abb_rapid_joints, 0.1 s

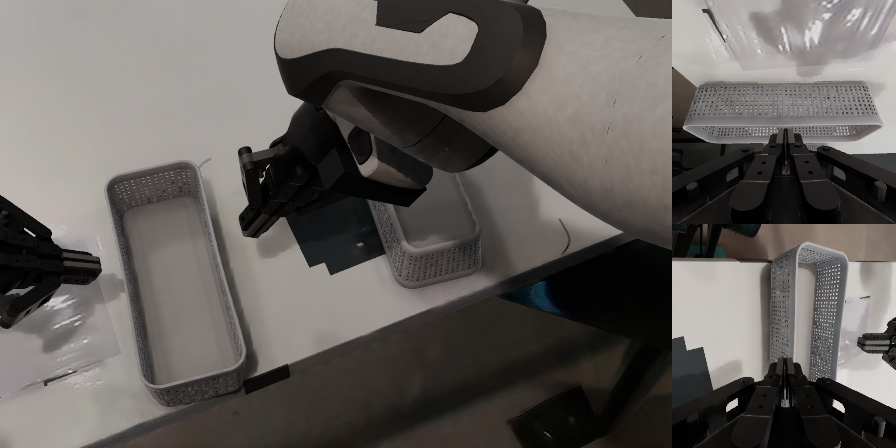R joints 1 30 9 -102 43 128 115, 647 -36 97, 0 60 -80, 0 80 60, 1. L joints 14 34 -11 -100 -54 114 -98, 647 133 91, 0 -81 -59, 100 0 0, 1. Camera 144 43 859, 52 -16 -84, -29 -96 0
T_ROB_R: MoveAbsJ [0.6,29.6,9.3,-101.7,42.6,128.5,115.4], vmax, fine, tool0;
T_ROB_R: g_MoveTo 1.4;
T_ROB_L: MoveAbsJ [14.3,33.9,-10.8,-100.2,-54.1,114.1,-97.8], vmax, fine, tool0;
T_ROB_L: g_MoveTo 1.4;

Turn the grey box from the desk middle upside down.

T_ROB_R: MoveAbsJ [0.8,30.2,10.3,-104.2,45.0,132.1,114.2], vmax, fine, tool0;
T_ROB_R: g_MoveTo 0.0;
T_ROB_L: MoveAbsJ [14.4,36.8,-10.3,-98.2,-52.8,113.1,-96.1], vmax, fine, tool0;
T_ROB_L: g_MoveTo 0.3;
